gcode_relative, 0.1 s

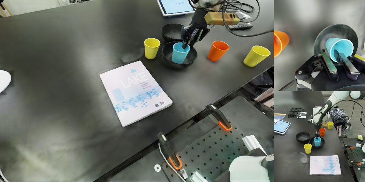R 512 -206 88, 2 14 -99, 18 97 14, 34. Camera 145 276 469, 51 -30 -81, -47 -88 3

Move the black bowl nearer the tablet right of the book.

G91 G1 X7.4 Y-8.8 Z18.0 A0.0 B0.0 C0.1 S38.2
